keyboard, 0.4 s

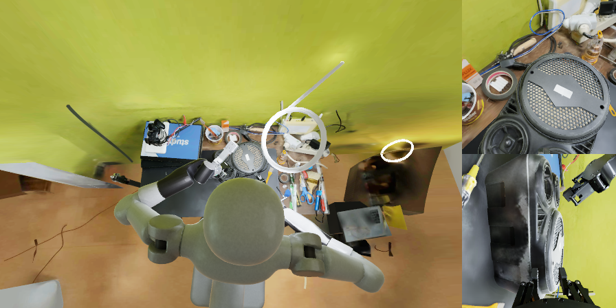R 148 1184 328, -47 31 83, -9 -95 31, 30. L 2 1167 392, 40 82 42, 73 0 -68, 0. Camera 1317, 1 93 36, 100 -1 0

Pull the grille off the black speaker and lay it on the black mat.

R> a5 f2 w5 x1 L> a1 f8 w4
